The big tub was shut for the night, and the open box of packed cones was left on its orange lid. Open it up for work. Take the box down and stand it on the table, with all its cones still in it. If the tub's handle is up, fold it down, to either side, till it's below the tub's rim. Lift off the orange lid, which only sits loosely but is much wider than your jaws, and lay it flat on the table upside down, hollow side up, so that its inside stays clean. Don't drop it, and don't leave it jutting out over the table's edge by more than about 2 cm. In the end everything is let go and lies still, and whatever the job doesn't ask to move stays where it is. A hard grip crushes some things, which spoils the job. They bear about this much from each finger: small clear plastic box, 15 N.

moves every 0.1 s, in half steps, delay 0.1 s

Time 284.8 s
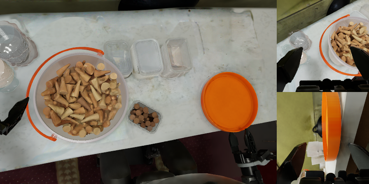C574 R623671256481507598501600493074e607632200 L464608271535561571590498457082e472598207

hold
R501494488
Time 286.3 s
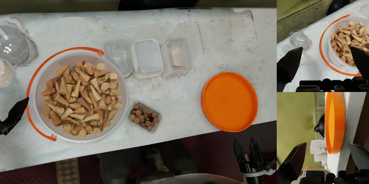C574 R624667249481507598501600493074e606629194 L464608271535561571590498457082e472598207

hold
hold
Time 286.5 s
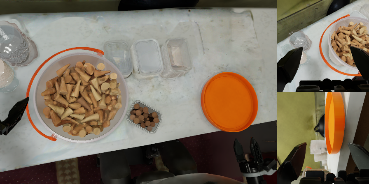C574 R624667249481507598501600493074e606629194 L464608271535561571590498457082e472598207

hold
hold
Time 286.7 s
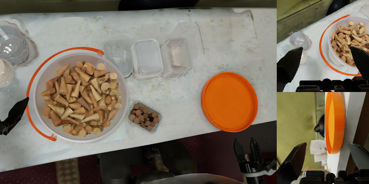C574 R624667249481507598501600493074e606629194 L464608271535561571590498457082e472598207

hold
hold
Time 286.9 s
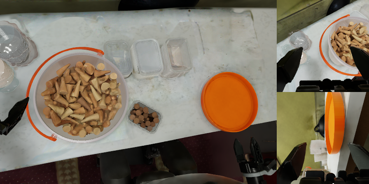C574 R624667249481507598501600493074e606629194 L464608271535561571590498457082e472598207

hold
hold
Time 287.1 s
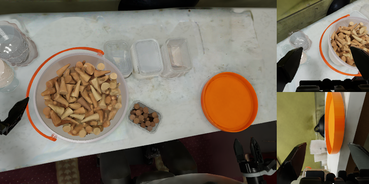C574 R624667249481507598501600493074e606629194 L464608271535561571590498457082e472598207

done
